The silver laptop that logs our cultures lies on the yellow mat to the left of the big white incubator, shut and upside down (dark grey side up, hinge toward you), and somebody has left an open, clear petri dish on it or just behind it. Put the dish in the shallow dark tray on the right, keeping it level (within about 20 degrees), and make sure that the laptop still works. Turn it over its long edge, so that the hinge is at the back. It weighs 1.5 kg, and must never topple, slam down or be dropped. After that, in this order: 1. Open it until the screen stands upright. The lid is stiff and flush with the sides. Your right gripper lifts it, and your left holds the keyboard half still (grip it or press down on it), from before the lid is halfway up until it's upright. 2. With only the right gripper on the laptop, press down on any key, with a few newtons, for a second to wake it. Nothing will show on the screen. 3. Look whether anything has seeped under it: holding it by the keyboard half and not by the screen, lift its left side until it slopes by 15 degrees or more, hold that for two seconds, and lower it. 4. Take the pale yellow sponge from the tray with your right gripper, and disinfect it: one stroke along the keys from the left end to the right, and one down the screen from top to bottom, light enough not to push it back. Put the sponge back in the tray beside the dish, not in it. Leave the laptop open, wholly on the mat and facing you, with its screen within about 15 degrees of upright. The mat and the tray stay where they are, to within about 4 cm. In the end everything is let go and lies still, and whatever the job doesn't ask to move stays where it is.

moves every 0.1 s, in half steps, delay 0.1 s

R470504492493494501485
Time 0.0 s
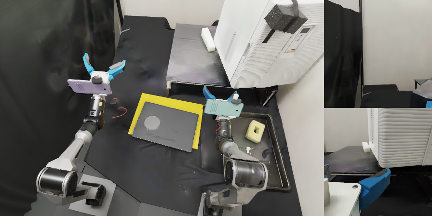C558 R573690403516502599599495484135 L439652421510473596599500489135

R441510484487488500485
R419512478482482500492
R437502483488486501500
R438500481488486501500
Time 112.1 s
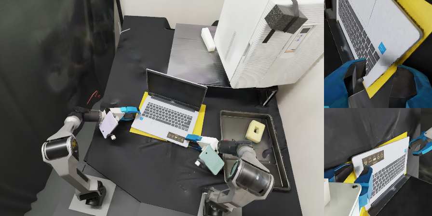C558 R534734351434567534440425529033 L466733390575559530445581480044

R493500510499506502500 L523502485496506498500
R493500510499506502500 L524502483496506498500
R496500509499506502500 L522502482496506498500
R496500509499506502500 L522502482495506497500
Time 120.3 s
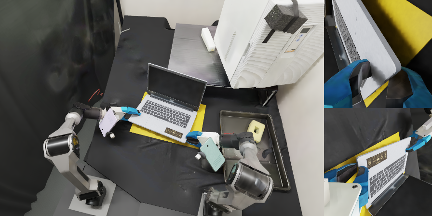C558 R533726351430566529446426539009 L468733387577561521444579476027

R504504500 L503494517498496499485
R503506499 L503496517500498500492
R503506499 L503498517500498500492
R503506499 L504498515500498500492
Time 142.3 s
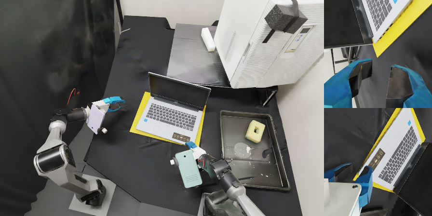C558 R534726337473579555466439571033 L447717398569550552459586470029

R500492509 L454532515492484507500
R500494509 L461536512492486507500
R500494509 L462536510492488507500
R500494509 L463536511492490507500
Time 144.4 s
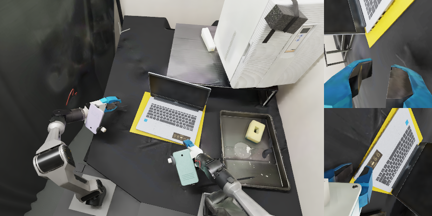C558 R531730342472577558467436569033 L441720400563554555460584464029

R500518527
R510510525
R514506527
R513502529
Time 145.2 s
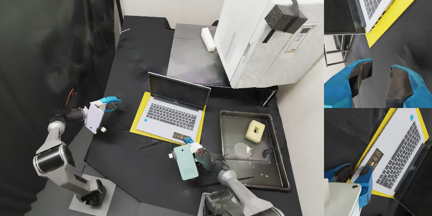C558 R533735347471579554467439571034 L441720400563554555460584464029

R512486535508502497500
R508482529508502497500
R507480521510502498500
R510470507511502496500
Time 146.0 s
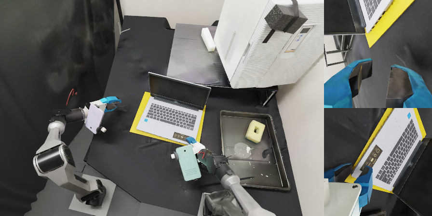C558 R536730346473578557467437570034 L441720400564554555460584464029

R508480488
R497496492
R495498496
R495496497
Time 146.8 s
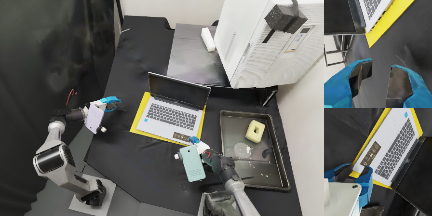C558 R539726344473577557466437570034 L441720400564554555460584464029

hold
hold
R490512497491490496500
R480522495483478489500
R472528493478470485500
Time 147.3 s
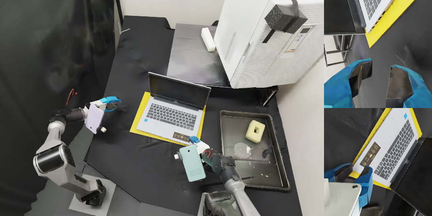C558 R538726344472578556464438569034 L441720400564554555460584464029

R471538490477468484500
R470540488475468483500
R471542486475466483500
R480538490478470485500
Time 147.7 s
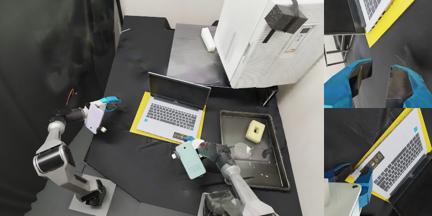C558 R533730344470586541450449570034 L441720400564554555460584464029

R487534498485476486500
R496528507489484490500
R504524515493490492500
R509518518496494494500
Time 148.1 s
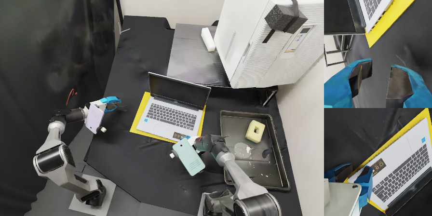C558 R530733345470590531440457567034 L441720400564554555460584464029

R511514519497496496500
R511512514
R510508521
R512506526
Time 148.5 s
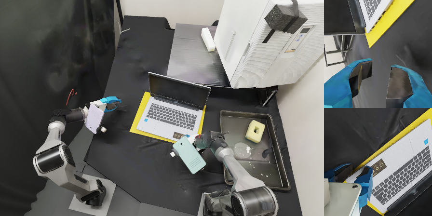C558 R530735346470591528438459566034 L441720400564554555460584464029

R512504530
R512502535
R514502540506502496500
R515500541507502495500
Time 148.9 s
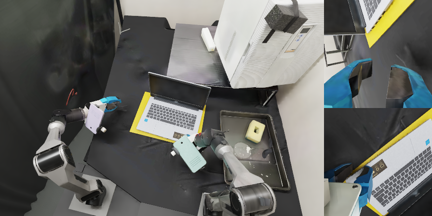C558 R531735346469592525438461567034 L441720400564554555460584464029

R514498540509502495500
R513496537511502496500
R513494537511502496500
R513494537511500496500
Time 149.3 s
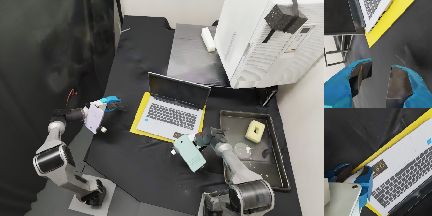C558 R531736347469592524438461568034 L441720400564554555460584464029

R513494537511500496500
R510494534511500496500
R508492529511500496500
R506492525510500498500
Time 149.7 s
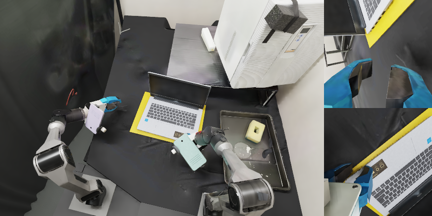C558 R531736348470592525438461568034 L441720400564554555460584464029

R504494520507500499500
R502494514
R500494509
R498496504
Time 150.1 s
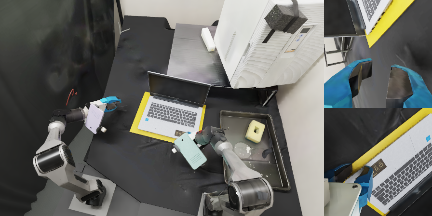C558 R532736351471592527437460567034 L441720400564554555460584464029

R496496503
R496496503
R497496501
R497496501
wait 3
R507482486
R514466471
R536444467
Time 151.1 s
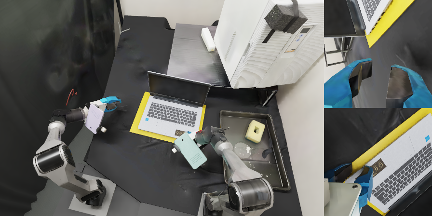C558 R533735351471591529437459566034 L441720400564554555460584464029

R554436462498500499500
R570462448494500495500
R575492434491498491500
R561512434489498490500
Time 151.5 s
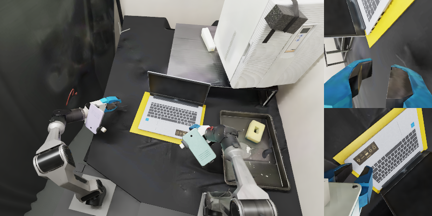C558 R543720356473587541438452562034 L441720400564554555460584464029

R562520441493498488500
R565528445495500487500
R567534446495500487500
R569534454496500485500
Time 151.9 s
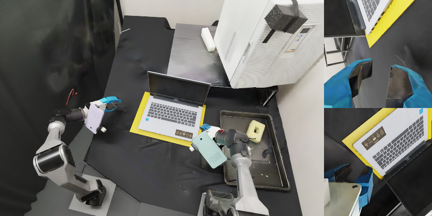C558 R556715355481585549434452559034 L441720400564554555460584464029

R570530461497500483500
R567530464497500483500
R567530464495500482500
R567532464493498483500
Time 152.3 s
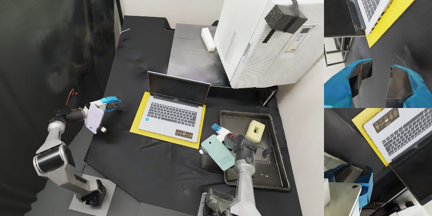C558 R570713356493583556429456556034 L441720400564554555460584464029

R563532466490498484500
R562534468488498483500
R562534470488496483500
R561536472486496484500
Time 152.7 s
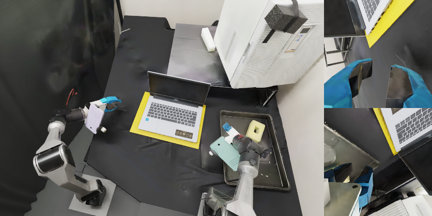C558 R584711357505580560424464554034 L441720400564554555460584464029

R562536475486494484500
R562536477483494485500
R560538478483494485500
R559538480482494487500
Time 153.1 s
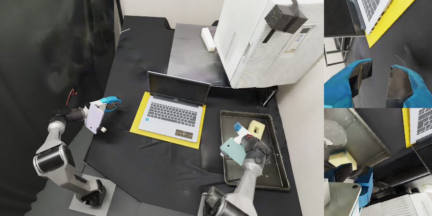C558 R599709358517578560418477553034 L441720400564554555460584464029

R561538481482494487500
R556538481481492488500
R528542480484494497500
R517546479483494498500
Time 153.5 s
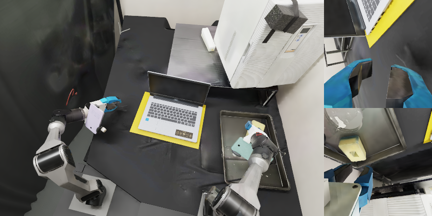C558 R613707359526576559414490550034 L441720400564554555460584464029

R512550479484496501500
R515550478484496501500
R512550479483496503500
R503550479484496505500
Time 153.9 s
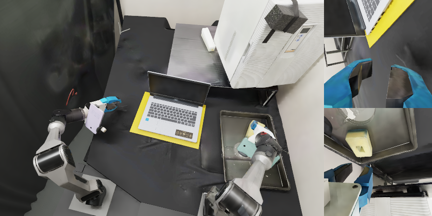C558 R620706359531575558413498549034 L441720400564554555460584464029

R497552479485496508500
R486552478486498511500
R482558478488498512500
R479562479488500512500
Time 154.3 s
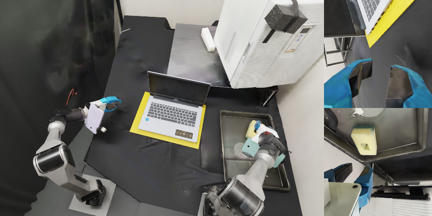C558 R624706360533575557412504547034 L441720400564554555460584464029

R482568478488500512500
R478574476487500514500
R472574475488498516500
R469570473487500518500
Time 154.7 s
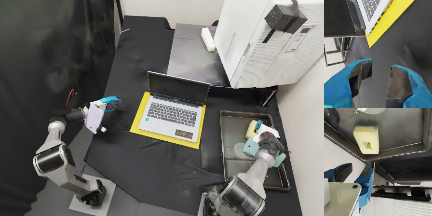C558 R626707360536574558412507546034 L441720400564554555460584464029

R466564474488500519500
R465562476488502521500
R465562476488500521500
R465562476488502521500
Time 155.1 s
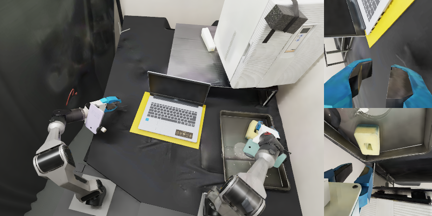C558 R626708360536574557411507546034 L441720400564554555460584464029

R467554477489500517500
R475538483493500514500
R487520491496500507500
R495506497
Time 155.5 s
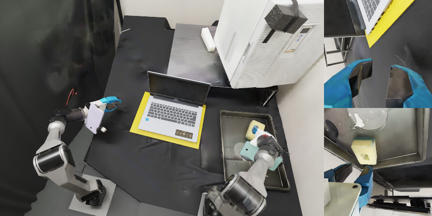C558 R622715357530579553411503546034 L441720400564554555460584464029

R499500502
hold
R501496503
R501496503
R501496503
R501496503
R502496501
R502496501
R502496501
hold
R504508502500500500540
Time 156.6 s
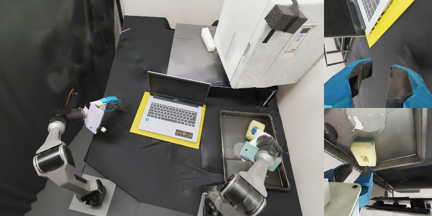C558 R622715356529579553411502546034 L441720400564554555460584464029

R503518504500500500540
R502528505500500500540
R500536504500500500536
R499540506500500500523
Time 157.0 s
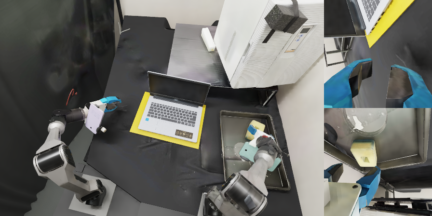C558 R623717357530579553412502547088 L441720400564554555460584464029

R500540509498498499508
R502544514
R505544518
R502534514
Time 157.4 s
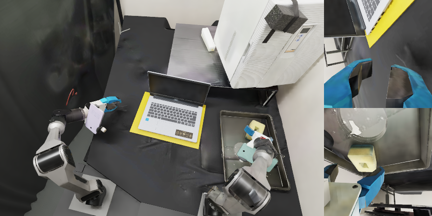C558 R623724358531579553412502548103 L441720400564554555460584464029

R503530513
R501528512
R501528512
R500526509
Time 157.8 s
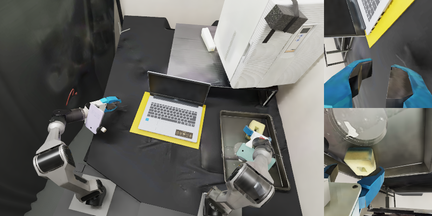C558 R624728360531579553412502548103 L441720400564554555460584464029

R499522506
R497520505
R497522505
R497524505
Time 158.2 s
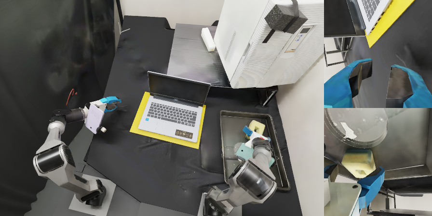C558 R625731361531579553412502548103 L441720400564554555460584464029

R497522505
R496516503
R495510502
R495508502
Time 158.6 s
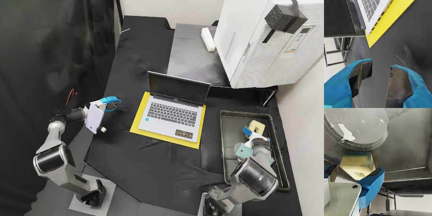C558 R626733362531578554412502548103 L441720400564554555460584464029

R493508501
R493508501
R493506501
R496504500
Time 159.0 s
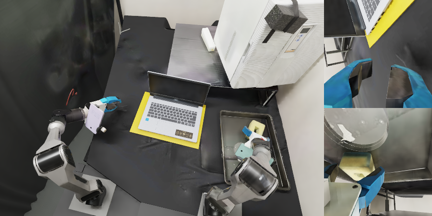C558 R625733362531579553412503547103 L441720400564554555460584464029

hold
hold
hold
R498500499499500502460
R498500499499500502460
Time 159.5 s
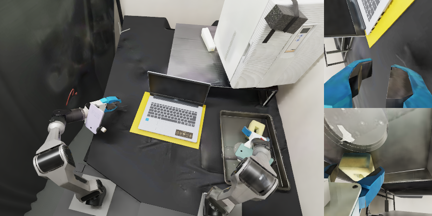C558 R625733362531579553412503547096 L441720400564554555460584464029

R497500501501502503460
R499500502500500500460
R499498502500498500460
R499498502500500500460
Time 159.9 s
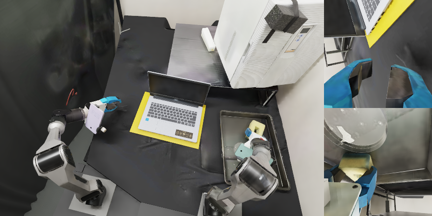C558 R625734361530579553412502548059 L441720400564554555460584464029

R499498502500500500460
R499470502
R498442504503498499490
R486422506
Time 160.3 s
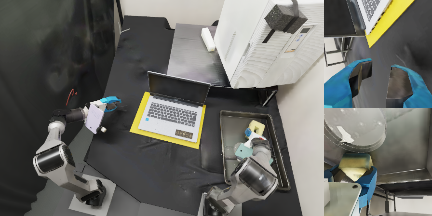C558 R624733361529580552412501547059 L441720400564554555460584464029

R477412506502496496490
R454434511503496499490
R435458515501492498490
R425476517503492499490
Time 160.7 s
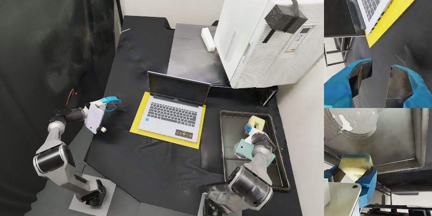C558 R619722363528580553411501545059 L441720400564554555460584464029

R421484517503492499490
R419488516503492499490
R418488518503492499490
R418488518503492499490
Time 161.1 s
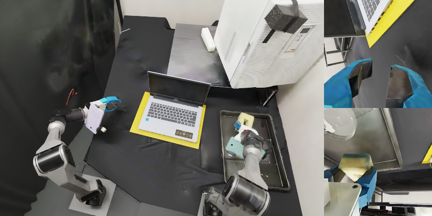C558 R605721366525580555408501539059 L441720400564554555460584464029

R418488518503492499490
R418488518503492499490
R418488518503492499490
R418486518503490499490
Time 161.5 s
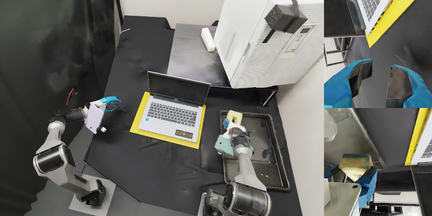C558 R591720370522580555406502534059 L441720400564554555460584464029

R418486518504490500490
R417486519504490500490
R416484521504492500490
R418482522504492500490
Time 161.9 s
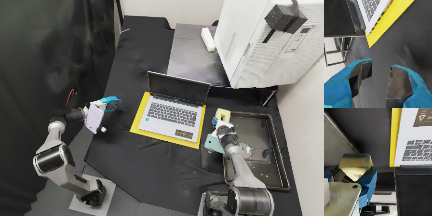C558 R577720372518580556404502528059 L441720400564554555460584464029

R419486525504494500490
R419492525503494499490
R417496524502496501490
R419498525
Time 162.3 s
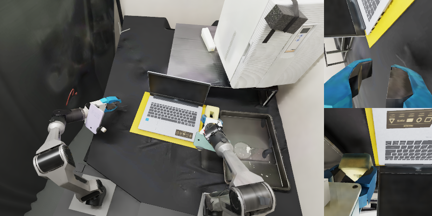C558 R563719376516580558403502524059 L441720400564554555460584464029

R419498525
R419500525
R447498516
R447498516
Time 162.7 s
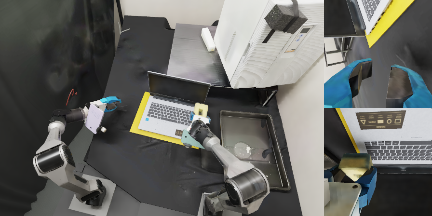C558 R548719379515580559403501523059 L441720400564554555460584464029

R440500517
R426500519
R448500515
R447498516
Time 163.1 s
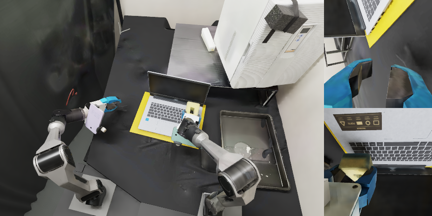C558 R537720382515580559403501523059 L441720400564554555460584464029

R440500517
R429500523
R446498516
R447498516
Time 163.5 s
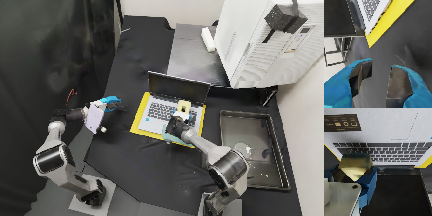C558 R527721385515579559403501522059 L441720400564554555460584464029

R440500517
R429502521
R446500514
R445500513
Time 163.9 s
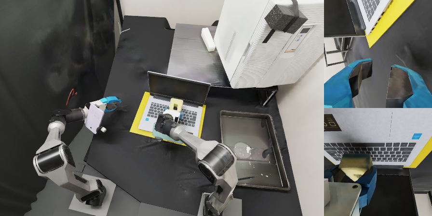C558 R516721388515579559402502522059 L441720400564554555460584464029

R440502513
R428504516
R446504509
R445506508
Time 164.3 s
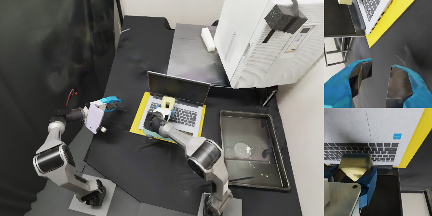C558 R505722391516579560402503522059 L441720400564554555460584464029

R439508510499502502490
R435508515
R429518514
R429526514
